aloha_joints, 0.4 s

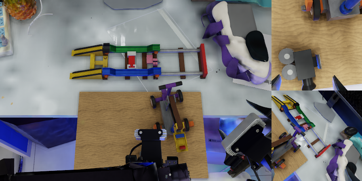R joints 70 21 53 -60 40 -17, 157 -217 286, 82 40 -40, 57 -62 54, 77. L joints -85 105 75 -49 -24 -79, 108 -63 64, 40 -15 -90, -7 -99 14, 59. Camera -5 -2 855, 37 -2 -93, -4 -100 1
[-1.485, 1.836, 1.317, -0.850, -0.422, -1.381, 0.67, 1.225, 0.359, 0.919, -1.048, 0.697, -0.294, 0.87]

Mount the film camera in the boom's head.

[-1.491, 1.964, 1.472, -1.067, -0.391, -1.558, 0.76, 1.231, 0.360, 0.917, -1.053, 0.705, -0.288, 0.89]
